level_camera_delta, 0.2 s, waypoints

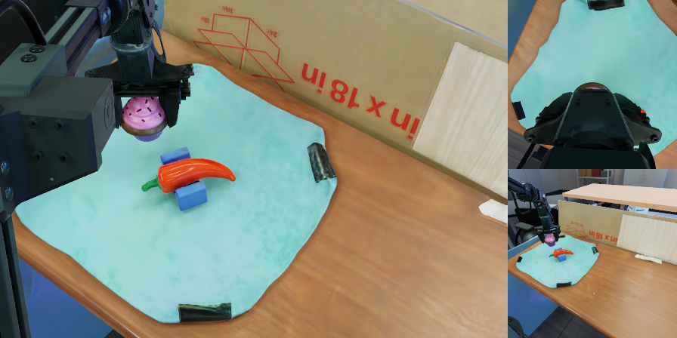R -112 510 450, 0 100 -2, 100 0 2, 50. Camera 576, 0 80 59, 100 0 0

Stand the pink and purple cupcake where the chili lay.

R538473456503502501489
